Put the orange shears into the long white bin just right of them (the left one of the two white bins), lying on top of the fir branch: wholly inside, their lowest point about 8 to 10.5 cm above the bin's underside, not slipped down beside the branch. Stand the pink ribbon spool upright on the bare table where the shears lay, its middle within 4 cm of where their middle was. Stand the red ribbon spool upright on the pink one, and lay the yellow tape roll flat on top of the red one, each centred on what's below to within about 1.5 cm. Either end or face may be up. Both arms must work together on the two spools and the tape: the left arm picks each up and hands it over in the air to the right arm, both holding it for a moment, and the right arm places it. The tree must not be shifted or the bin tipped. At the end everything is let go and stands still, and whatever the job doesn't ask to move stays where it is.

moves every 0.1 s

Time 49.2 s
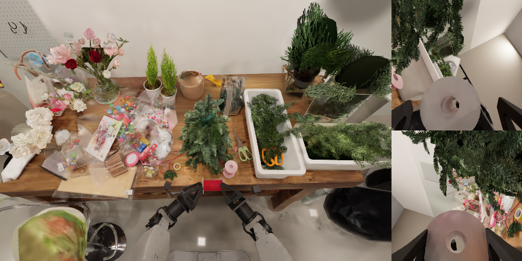C557 R521690312438482576507596528059e572646177 L501690310575473561505412454088e457649184 E500557

R509498513497504480490 L472502514498499518500
R511499516496505476490 L473501518498498521500
R512497518496505474490 L475502524498498525473
R512495519496505473490 L477502526497498527473
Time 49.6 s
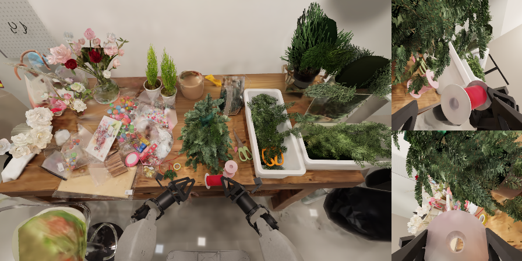C557 R525692319443512581545588519059e574645176 L490693319577503564537416459069e449648184 E500557

R511495519496505473490 L480507527497498528485
R510495519496505474490 L481509529498498527500
R509496519496504474490 L482516527498498528500
R510494522497504473490 L484521525497498528500
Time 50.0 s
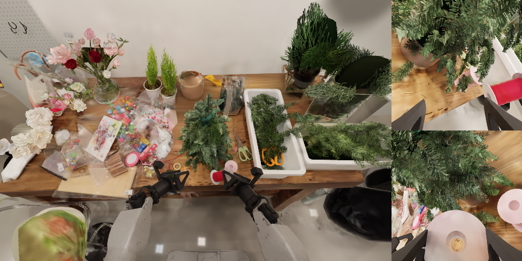C557 R530693326459538583576564508059e575646178 L483700329566535566568436465061e443649189 E500557

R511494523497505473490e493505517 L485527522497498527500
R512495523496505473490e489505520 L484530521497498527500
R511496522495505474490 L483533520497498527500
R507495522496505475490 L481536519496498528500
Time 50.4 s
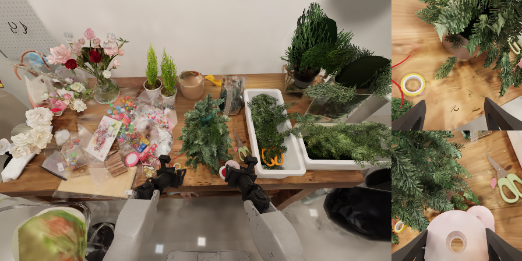C557 R536695333484556581596529498059e573649185 L477713336545561565589465471061e442650197 E500557

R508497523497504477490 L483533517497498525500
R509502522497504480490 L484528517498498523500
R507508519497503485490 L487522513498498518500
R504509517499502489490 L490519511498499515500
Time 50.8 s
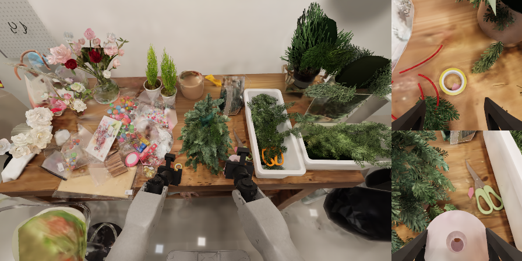C557 R539697340503561579600504493059e570651194 L470725341523574564596493474061e443651204 E500557

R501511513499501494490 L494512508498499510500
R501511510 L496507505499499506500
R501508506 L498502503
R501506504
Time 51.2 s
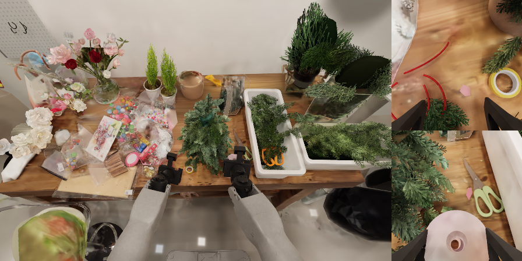C557 R539701343506561579600500492059e568651198 L469728343517576563597499475061e444651207 E500557

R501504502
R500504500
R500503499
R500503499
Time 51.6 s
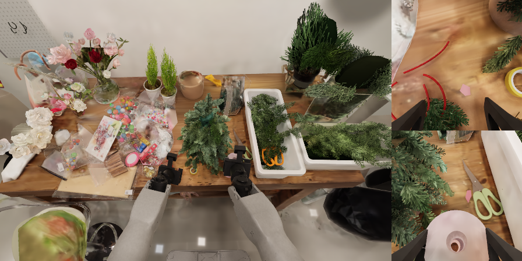C557 R539701344507560579600500492059e568652199 L469728343517576563597499475061e444651207 E500557

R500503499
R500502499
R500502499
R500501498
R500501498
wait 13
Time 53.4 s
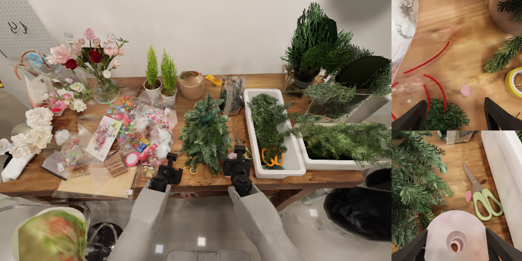C557 R539701345507560580600500492059e568652199 L469728343517576563597500475061e444651207 E500557

R500500499500500500518 L505498498501500500500
R500500499500500500518 L510497497503500500500
R500500500500500500517 L523497492507500498500
R501493503 L533498486509501497500
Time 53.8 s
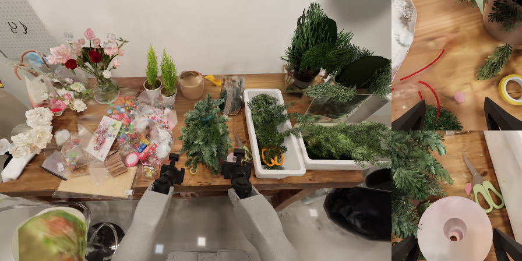C557 R539705342507563578600499492076e568651198 L473727343516571569597501475061e446651205 E500557

R500487503 L542502481510501496500
R500485500 L544504482510500496500
R498483489 L535507492508500496500
R498482478 L527512500506500497500
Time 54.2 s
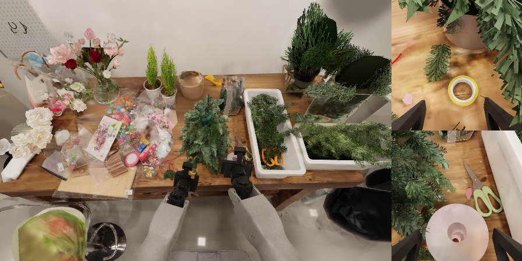C557 R538699341506561579600500492076e569651196 L490729338521560577597499474061e454652200 E500557

R496482469 L514514509
R496483466 L505511516
R498487474 L502507517
R499490482 L502505514
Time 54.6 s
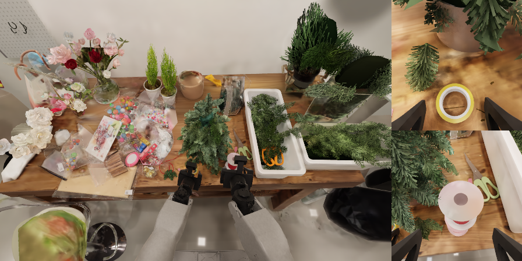C557 R536694330505561579600501492076e569649186 L492734342521558579597500475061e457652206 E500557

R500494492 L502504507
R502494499 L502503504
R502495502 L500501502500500500460
R502495502 L499500501500500500460
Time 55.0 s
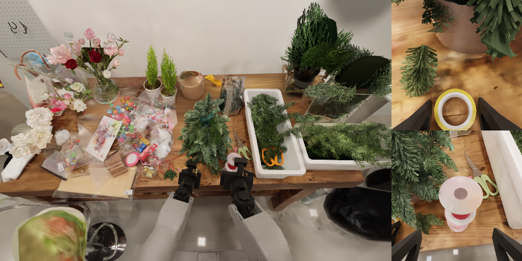C557 R536694328506562578600501492076e569648184 L493736344520559579597500475048e458652209 E500557

R501496501 L500498500500500500460
R501497501 L500498500500500500460
R501498501 L500498500500500500460
L500498500500500500460
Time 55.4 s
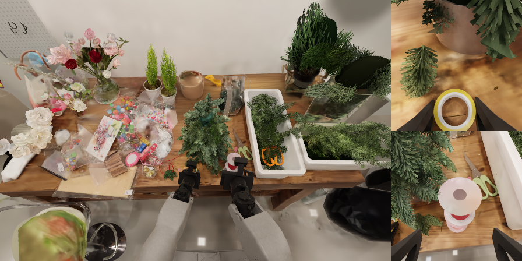C557 R537694328506561579600501492076e570648184 L493735345520558579597500475040e458652209 E500557

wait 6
R499498499499500502490 L499496498
R498498497499501504490 L499493496
R496497494497501509494 L499486492501501497490
R494498490496502513500 L498482487501502495490
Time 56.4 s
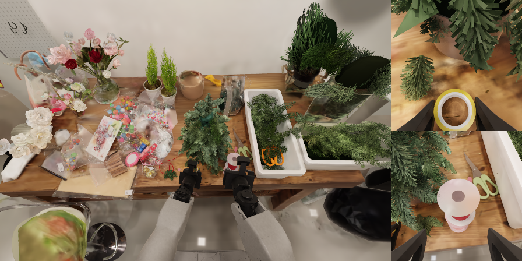C557 R537693328503563578599507491065e569648183 L494731343523557579596498474040e457652205 E500557

R491497485494502519500 L497476482502503490490
R488497482493503523500 L495471480503503487490
R488496480492503526500 L497465477505505483490
R488496479491504527500 L501462476507506479490
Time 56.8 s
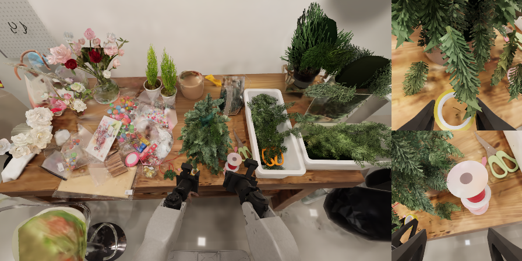C557 R534692322485569571592536484065e563646177 L495719336540545580592479467040e452651196 E500557

R487495478491504528500 L503462476507507477490
R487494479491504529500e494492485 L504463476507507476490
R487494480491504529500e501494487 L507461478507507475490
R492496480492503527500 L507462479507507475490
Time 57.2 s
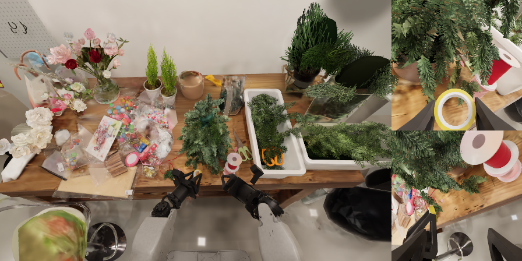C557 R529690314460566564569567473065e558644172 L498703328560518578575452454040e449649187 E500557

R497497482492504526500 L509466479508507476490
R489496481491504528500e496494489 L509470480508507476490
R483494482491504529500e502495491 L511478481507507475490
R491497482491503527500 L512484481506507475490
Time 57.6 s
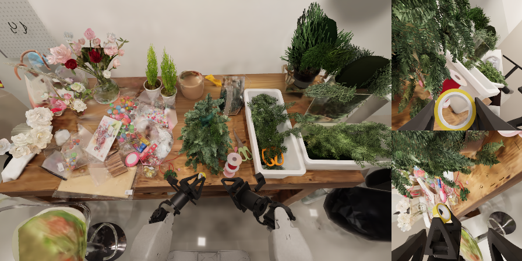C557 R525686308439553560536585462065e557642169 L502691319569486571549436440041e450649186 E500557

R499501483491504524500 L515490482506507475490
R494500483491504524500e507495491 L517492485507507475490
R487496486493503521500e518496492 L518496489506506476490
R495500488495501515500 L518497490506506478490
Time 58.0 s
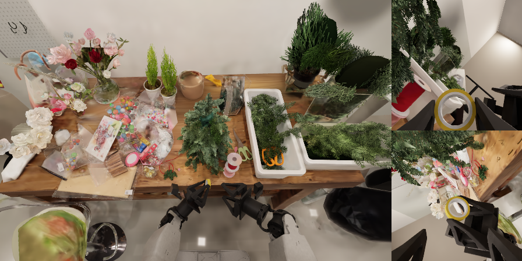C557 R522685303428538558507587452065e559641166 L508689312566456561518431430041e458650191 E500557

R506504492496502508500 L515498493505505482490
R499501493497501507500e526498496 L513498495504504486490
R495499495498500504500e535498497 L508498498502502491490
R500500497e540499499 L506498499501501494490
